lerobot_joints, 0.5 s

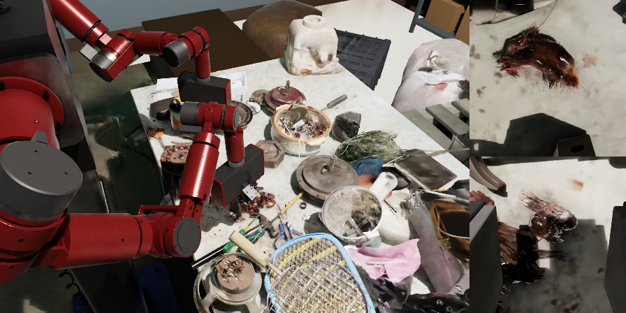R joints 140 -102 43 73 26 -114 -61, 402 -229 88, 6 -6 -100, -92 -39 -4, 32. L joints -131 -119 145 -60 -15 107 -110, 436 97 134, 5 7 -100, 75 -66 0, 66. Camera 131 -800 849, 30 67 -68, 91 -41 0
{"right_j1.pos": 140.4, "right_j2.pos": -101.7, "right_j3.pos": 43.1, "right_j4.pos": 72.8, "right_j5.pos": 25.9, "right_j6.pos": -114.5, "right_j7.pos": -60.6, "right_grip.pos": 41, "left_j1.pos": -131.3, "left_j2.pos": -119.4, "left_j3.pos": 144.9, "left_j4.pos": -59.8, "left_j5.pos": -15.1, "left_j6.pos": 106.8, "left_j7.pos": -110.5, "left_grip.pos": 85}

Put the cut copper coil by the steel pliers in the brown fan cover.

{"right_j1.pos": 137.8, "right_j2.pos": -95.2, "right_j3.pos": 36.7, "right_j4.pos": 78.8, "right_j5.pos": 30.5, "right_j6.pos": -106.6, "right_j7.pos": -86.7, "right_grip.pos": 39, "left_j1.pos": -123.2, "left_j2.pos": -118.9, "left_j3.pos": 147.8, "left_j4.pos": -53.0, "left_j5.pos": -10.8, "left_j6.pos": 95.4, "left_j7.pos": -114.6, "left_grip.pos": 85}
